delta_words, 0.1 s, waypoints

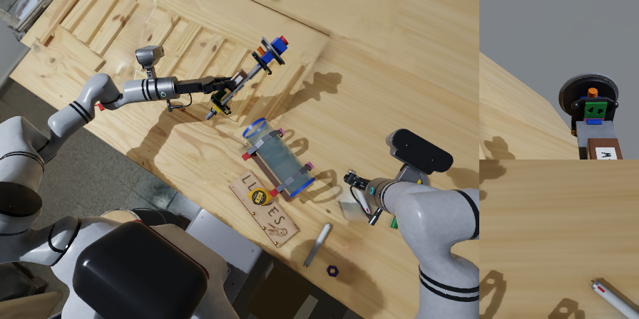R 225 624 59, 4 98 21, 84 8 -53, 32. L -86 570 319, 100 3 7, 7 -73 -68, 30. Camera 763, -10 97 20, 99 10 0

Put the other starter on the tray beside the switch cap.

R right 19 down 12 near 23 tipaway 1 close 1 L right 0 tipaway 0 close 30
